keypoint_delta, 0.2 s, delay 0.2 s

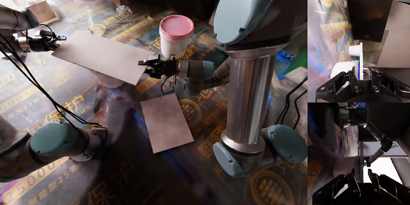R -69 455 406, -99 7 14, -7 -100 1, 51. L -487 455 586, 99 5 12, 5 -100 0, 48. Camera 651, -2 90 43, 100 2 0

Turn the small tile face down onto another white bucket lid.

R500500500497450501504549500 L501500499497546500501452500
